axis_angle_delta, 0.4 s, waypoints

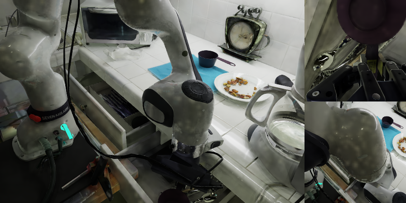R 195 -432 86, -1 2 -100, -43 90 2, 23. Camera -131 -672 691, 52 60 -60, 76 -65 1

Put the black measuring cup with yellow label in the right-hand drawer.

position: 0.0 -1.0 -1.8; rotation: -1.00 -0.08 0.05 0.8; gripper: 4.0
